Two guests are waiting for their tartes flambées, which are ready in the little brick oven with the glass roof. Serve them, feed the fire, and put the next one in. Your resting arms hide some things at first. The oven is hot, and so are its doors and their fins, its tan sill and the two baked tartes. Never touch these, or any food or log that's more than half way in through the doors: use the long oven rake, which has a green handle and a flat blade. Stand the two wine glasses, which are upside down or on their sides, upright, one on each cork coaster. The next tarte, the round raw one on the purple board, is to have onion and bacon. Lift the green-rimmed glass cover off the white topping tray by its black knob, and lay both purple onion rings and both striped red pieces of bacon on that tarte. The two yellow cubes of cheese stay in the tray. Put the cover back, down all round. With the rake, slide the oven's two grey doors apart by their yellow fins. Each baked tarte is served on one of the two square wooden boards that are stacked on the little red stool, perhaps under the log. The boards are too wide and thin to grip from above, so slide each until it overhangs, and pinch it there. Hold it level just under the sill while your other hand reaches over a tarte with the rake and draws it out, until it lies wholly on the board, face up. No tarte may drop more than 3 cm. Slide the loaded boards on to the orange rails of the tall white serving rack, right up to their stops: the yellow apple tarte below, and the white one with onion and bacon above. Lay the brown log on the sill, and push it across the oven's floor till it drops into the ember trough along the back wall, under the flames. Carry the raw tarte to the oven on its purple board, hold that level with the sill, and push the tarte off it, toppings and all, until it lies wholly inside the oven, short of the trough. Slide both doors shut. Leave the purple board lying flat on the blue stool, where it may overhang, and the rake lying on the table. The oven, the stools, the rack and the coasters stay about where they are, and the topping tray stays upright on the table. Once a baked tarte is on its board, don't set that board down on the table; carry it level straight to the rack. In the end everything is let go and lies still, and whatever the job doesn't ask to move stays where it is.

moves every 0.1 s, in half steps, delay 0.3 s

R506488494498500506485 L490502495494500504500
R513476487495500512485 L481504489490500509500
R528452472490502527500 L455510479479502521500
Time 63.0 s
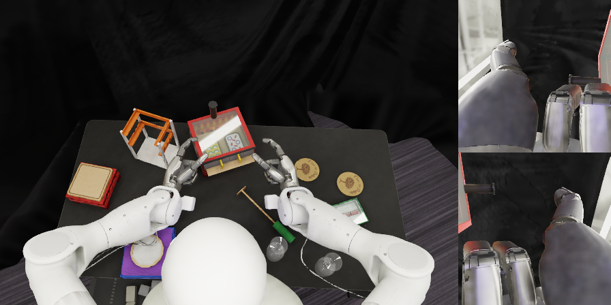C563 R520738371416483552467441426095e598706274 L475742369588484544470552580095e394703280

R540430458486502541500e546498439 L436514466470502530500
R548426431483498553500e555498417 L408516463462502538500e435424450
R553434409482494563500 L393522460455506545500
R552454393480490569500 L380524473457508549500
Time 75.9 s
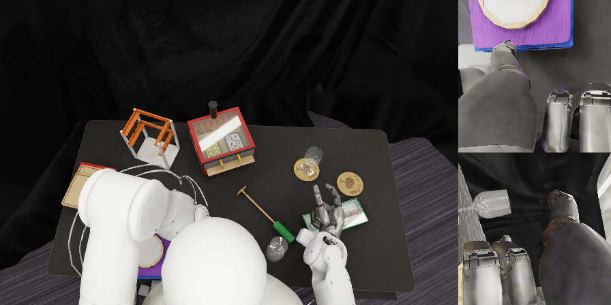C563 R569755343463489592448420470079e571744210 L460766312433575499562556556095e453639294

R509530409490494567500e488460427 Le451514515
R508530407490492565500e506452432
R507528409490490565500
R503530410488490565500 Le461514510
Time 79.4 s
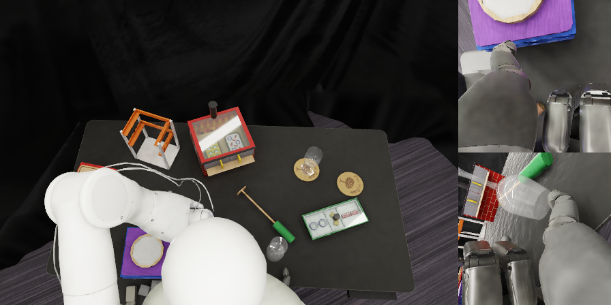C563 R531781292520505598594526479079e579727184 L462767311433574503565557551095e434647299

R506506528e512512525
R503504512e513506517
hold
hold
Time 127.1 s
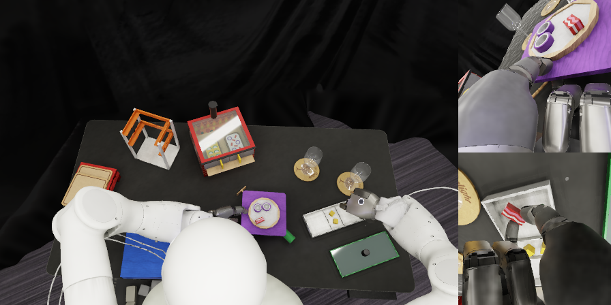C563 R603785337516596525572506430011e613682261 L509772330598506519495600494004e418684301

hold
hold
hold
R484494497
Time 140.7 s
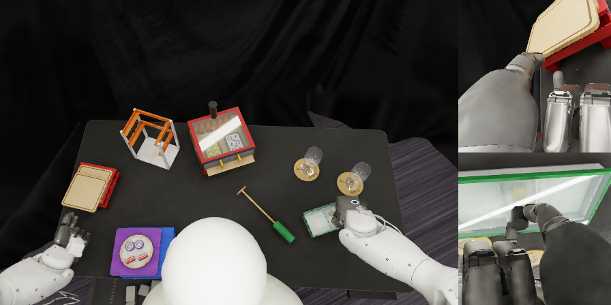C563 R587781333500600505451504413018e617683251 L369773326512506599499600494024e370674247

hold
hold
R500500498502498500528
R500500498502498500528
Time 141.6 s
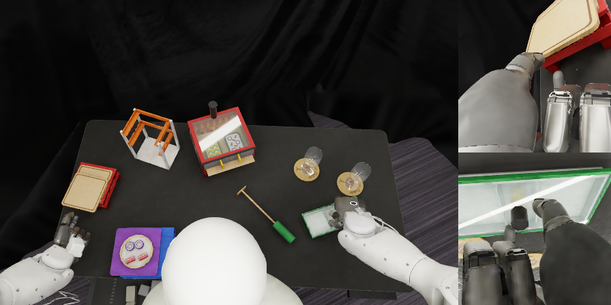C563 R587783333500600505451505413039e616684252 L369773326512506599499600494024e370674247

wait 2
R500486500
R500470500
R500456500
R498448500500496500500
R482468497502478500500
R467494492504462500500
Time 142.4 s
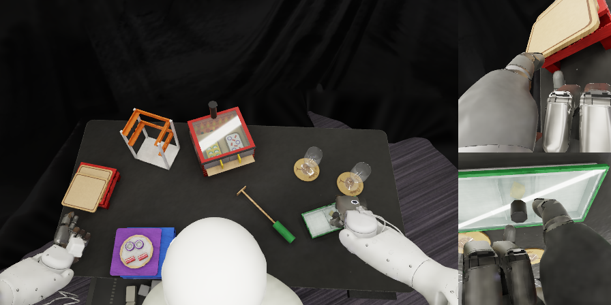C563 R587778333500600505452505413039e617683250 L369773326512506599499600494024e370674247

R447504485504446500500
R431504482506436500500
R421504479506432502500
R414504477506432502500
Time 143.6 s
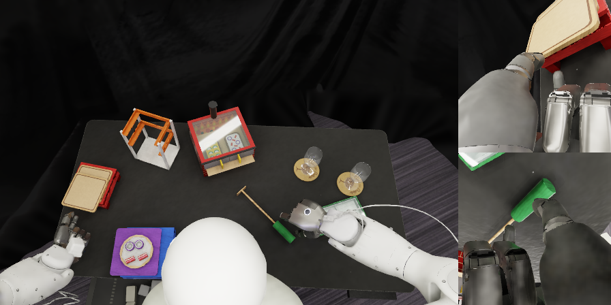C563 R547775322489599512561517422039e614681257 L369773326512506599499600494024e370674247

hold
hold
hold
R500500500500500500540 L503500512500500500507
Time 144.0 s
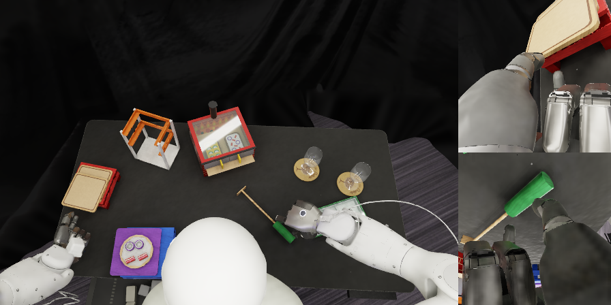C563 R545775321488599512566517427039e614681259 L369773326512506599499600494024e370674248

R500500500500500500540 L506498526500500500507
R500500500500500500534 L510498537
R500500500500500500517 L511500543
R500514502500500500507 L508500534
R500528502 L507500522
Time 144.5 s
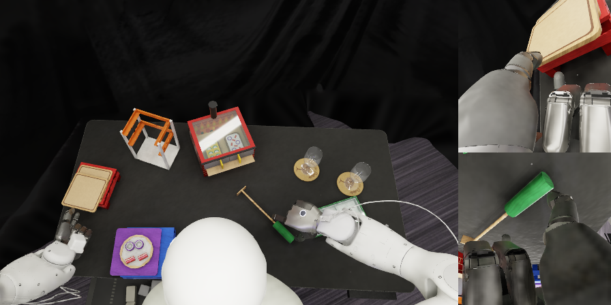C563 R545775321488599512566517427081e613681259 L370773330512506599499600494029e371674251

R500542500 L503502510
R500548498
R498536498
R498524500
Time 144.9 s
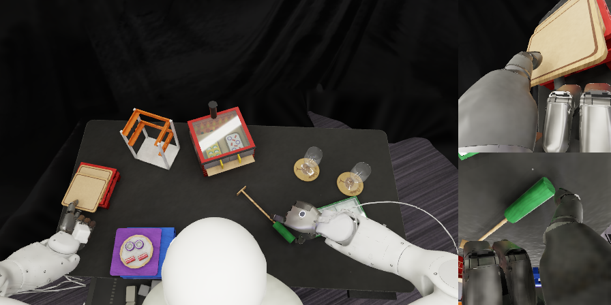C563 R545780321488599513566517427092e612683262 L372773337512506599499600494029e372674257

R498512500
hold
hold
hold
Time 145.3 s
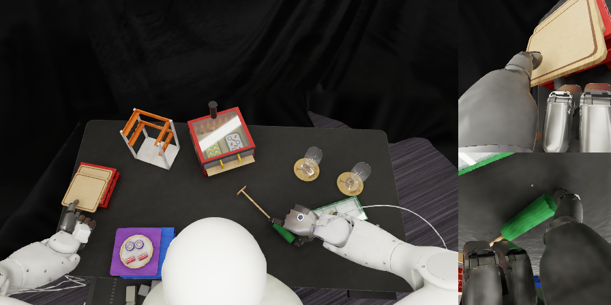C563 R545786321488599512566517427092e610685265 L372773336512506599499600494029e373674257

R500500500500500502460 L500500500500500500469
R500500500500500502460 L500500500500500500469
R500500500500500500460
R500500500500500500460
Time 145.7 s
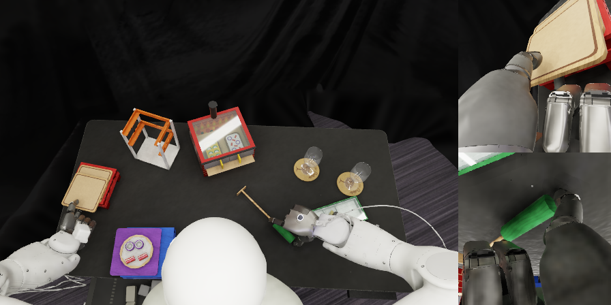C563 R545786321488598512566517427086e610685265 L372773336512506599499600494018e373674257

R500500500500500500460
hold
hold
hold
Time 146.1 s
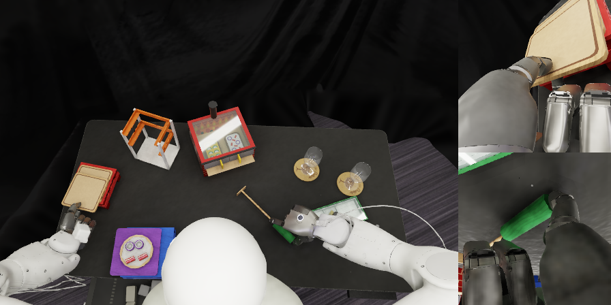C563 R545786321488598512566517427080e611685264 L372773337512505599499600495004e372674257

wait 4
R500486500 L500488498
R500470500 L500478494
R502464502 L498472494
R502466502 L498474494
R500482500 L498484498
R500496500 L500494502
hold
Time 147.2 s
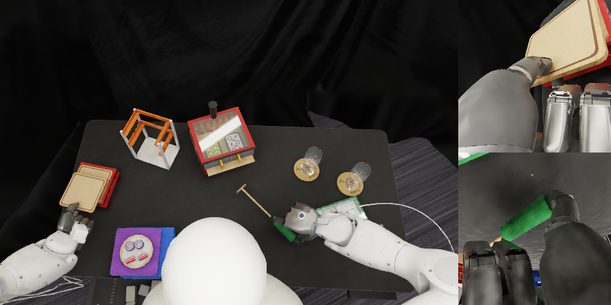C563 R545779321488598512566517427080e612683262 L371768335512506599499600494004e371673251

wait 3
R494490500500502500490
R488482499
R472460502502508502490
R458442502504514502490
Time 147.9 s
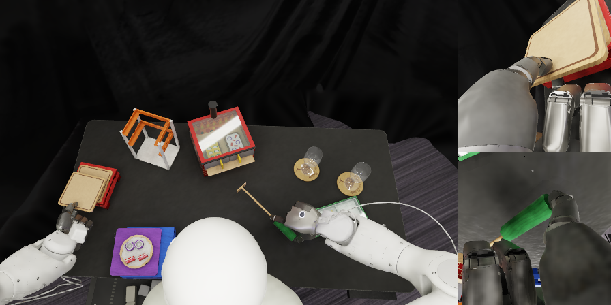C563 R545779321488598512566517427080e613682261 L371768335512506599499600494004e370673249

R455446511502516500490
R453454517498520500490
R463474516498514498490
R477490513498510496490
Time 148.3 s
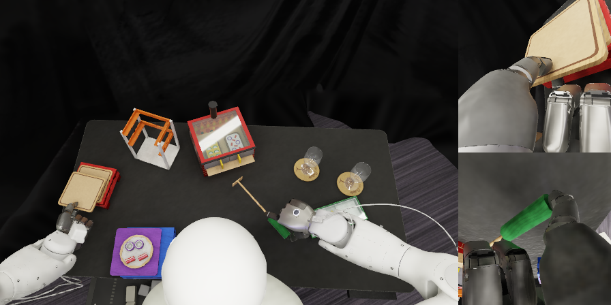C563 R538769321488598515560519422080e613680260 L371767335512506599499600494004e370673249

R490496507
hold
hold
hold
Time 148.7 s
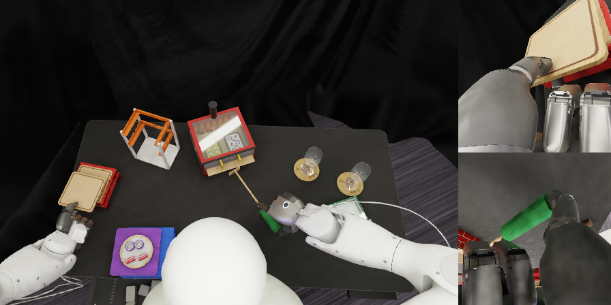C563 R531764325491599514552517416080e611679264 L371767335512506599499600494004e370673249

R495504514502498502490
R490506529
R482502535
R480500537500502500490
R467500512500508500490
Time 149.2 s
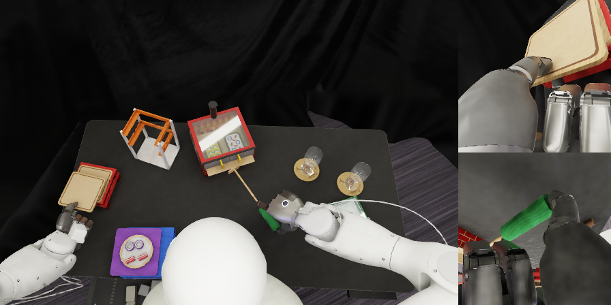C563 R531765327491598515552517416080e610679266 L371767335512506599499600494004e370673249

R455500487500514500490
R451500479500510500490
R447500479
R443500479500502500490
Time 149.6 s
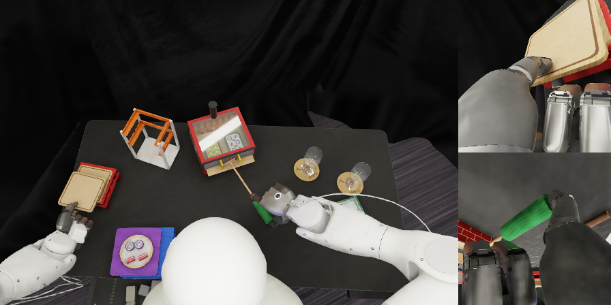C563 R524765331491598515547518413080e605680273 L371767335512506599499600494004e370673249

R445500479500504500490
R445500477
R445502479500504500490
R453502483
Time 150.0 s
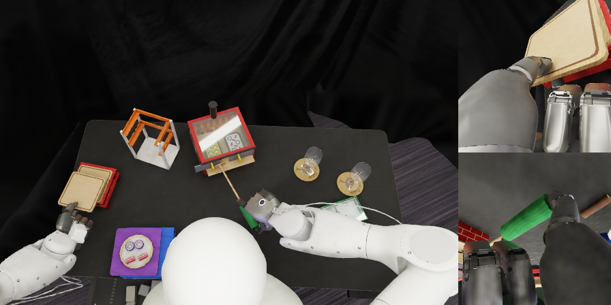C563 R513765327492598516544518412080e601681277 L371767335512506599499600494004e370673249

R463500484
R494500496e504516496
R522500507e523514479
R559500521
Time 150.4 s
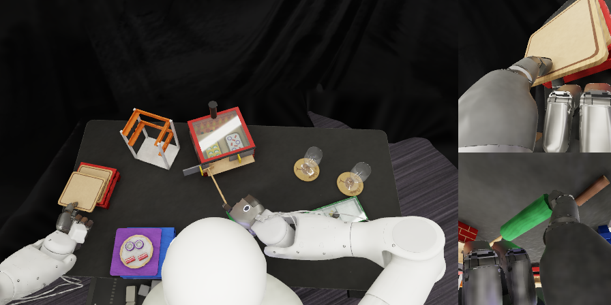C563 R502765323493598516542518411080e597684282 L371767335512506599499600494004e370673249

R582500529
R588500533
R586498531
R570498524500508500490
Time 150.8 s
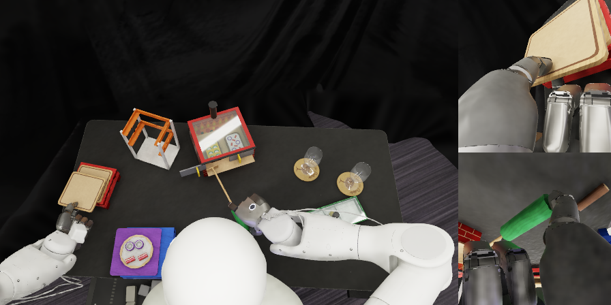C563 R513765326492598516542517411080e601684277 L371767335512506599499600494004e370673249

R555500519500512500490
R553500515500512500490
R553500515500514500490
R543500513500512500490
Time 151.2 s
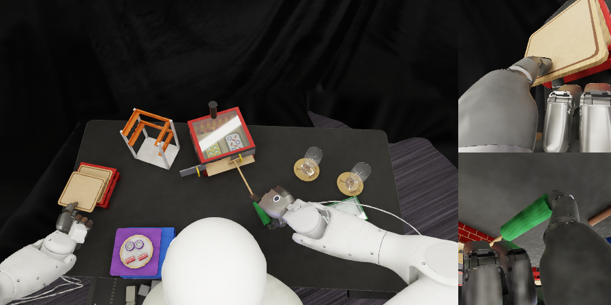C563 R527765331493598516539517410080e608682269 L371767335512506599499600494004e370673249

R535500510500508502490
R506498496
R481496483
R468482462
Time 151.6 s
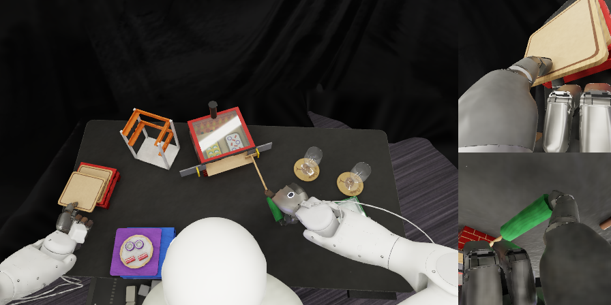C563 R537765334494599516531517407080e611682264 L371767335512506599499600494004e370673249

R463468444
R473470456
R484478471
R493490486
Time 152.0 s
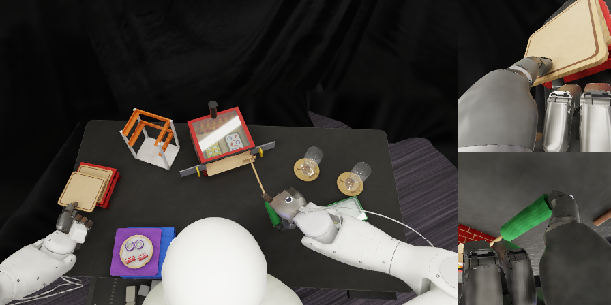C563 R533762328494598516530517406080e612682262 L371767335512506599499600494004e370673249

hold
hold
hold
L514496499500502498499
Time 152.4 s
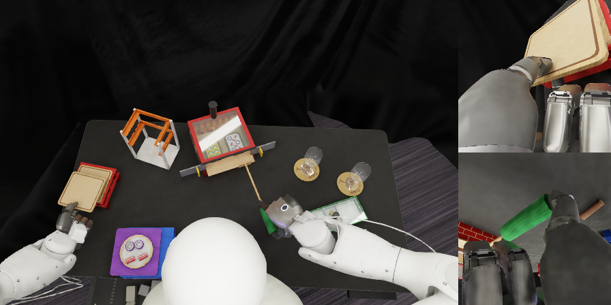C563 R530759322494598516530517406080e613681260 L371767335512506599499600494004e370673249

L528492500500506498499
L560482502500512498499
L588474503498516496499
L604468502500520498499
L614466503500524498499
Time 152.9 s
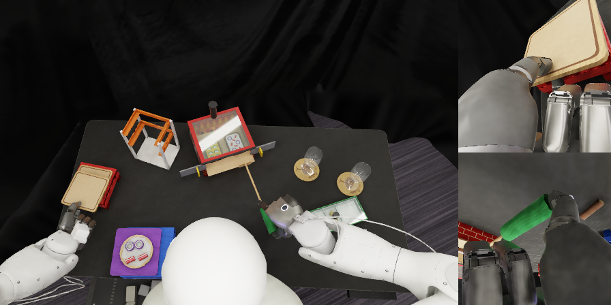C563 R530759322494598516530517406080e613681260 L379765335518506598500600494004e370673247

L616468501500524500499
L616470499500526500499
L618476497500528500499
L620480495500530500499
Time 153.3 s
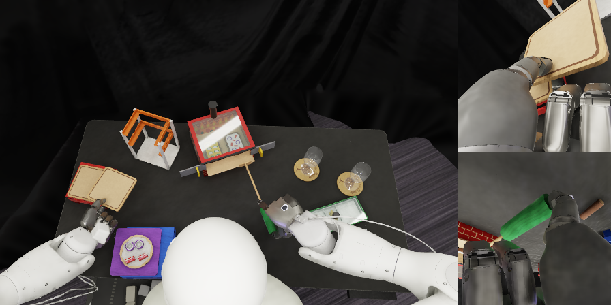C563 R530759322494598516530517406080e613681260 L400759335532506595501600493004e369672245

L622490493500532500499e517492555
L622496493500534502499e522498563
L622506493500534500499
L622512495500534500499
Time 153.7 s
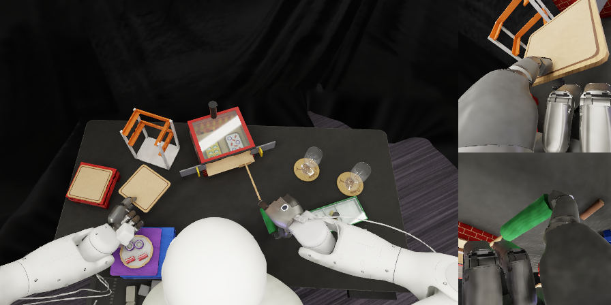C563 R530759322494598516530517406080e613681260 L429754335554505584499600494004e373669257

L622524501500536500499
L619532507500536500499
L611548517498536500499
L606560528500536500499
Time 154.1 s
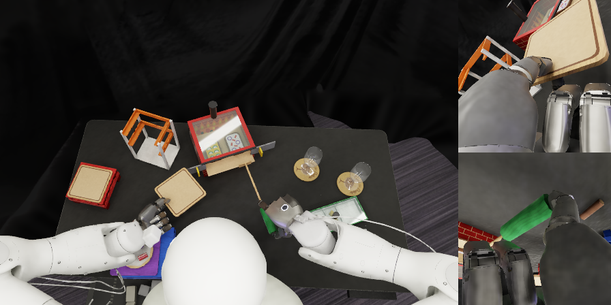C563 R530759322494598516530517406080e613681260 L451756334572505570498600494004e380670272

L588568531500528500499
L570572532498520500499e567562544
L543556523500510500499e543552523
L521538513
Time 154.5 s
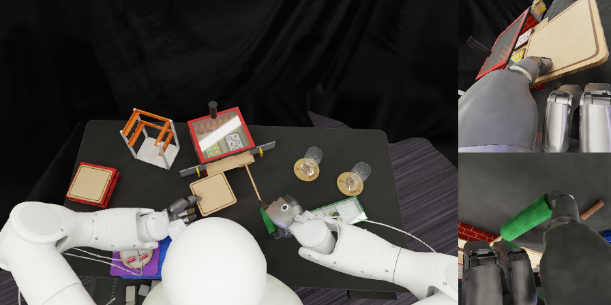C563 R530759322494598516530517406080e613681260 L474767340587505549496600495004e396676289

L508518506
L504504500
hold
hold
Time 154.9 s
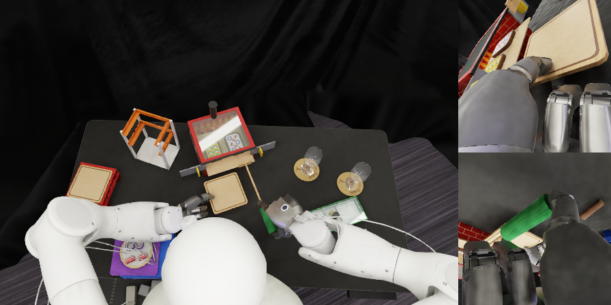C563 R530759322494598516530517406080e613681260 L481777344590505544496600496004e405685295

R484504499 L496500508
R468508496500500498490 L493500516
R447514489 L493500522498500500499
R435520486500498498490 L493500524
R429520486500498498490 L493500522
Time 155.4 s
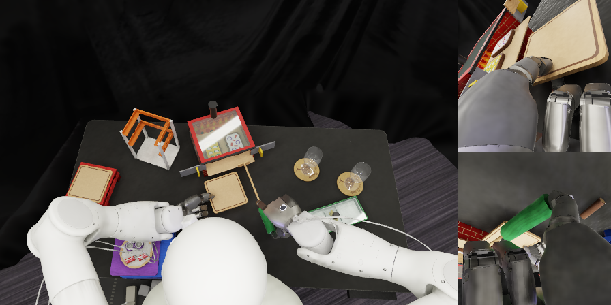C563 R528759322494598517530518406080e611682263 L481777345590505544496600496004e406685295

R429520486 L493500520
R443514515500500498490e473594512 L497500510
R460512542e465552524
R462504566
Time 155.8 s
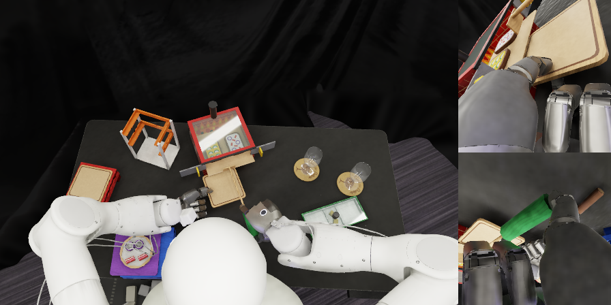C563 R514763320496598517530518406080e604686274 L480777350590506544496600495004e407685296

R465500580
R467498584
R467498588
R467498580
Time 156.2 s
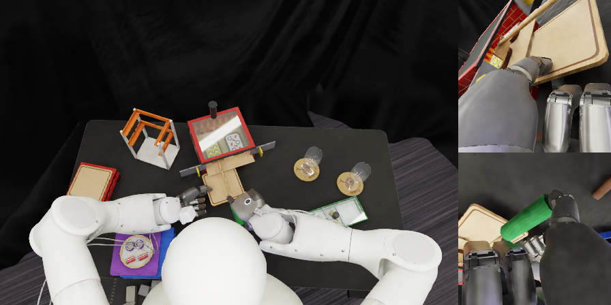C563 R505765332497599517530517406080e596697279 L479777351590506544496600495004e407685296

R468498574e450512529
R481510545e465516516
R491524519
R498518494
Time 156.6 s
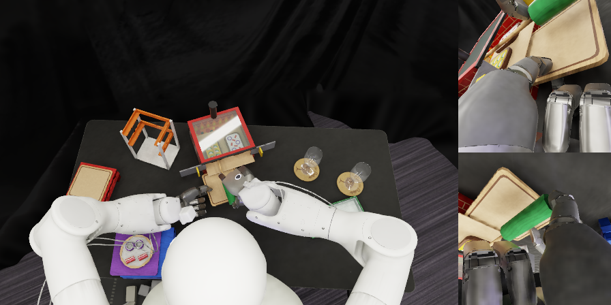C563 R498764350497598517530517406080e586697287 L479777351590506544496600495004e407685296

R505508476
R512504467
R514502461
R517500455
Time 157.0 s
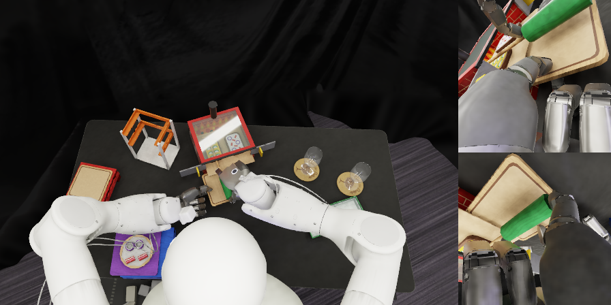C563 R497768352496599517530517406080e583700288 L479777351590506544496600495004e407685296

R519500451
R519502451e532516470
R519502449e530518468
R519502449
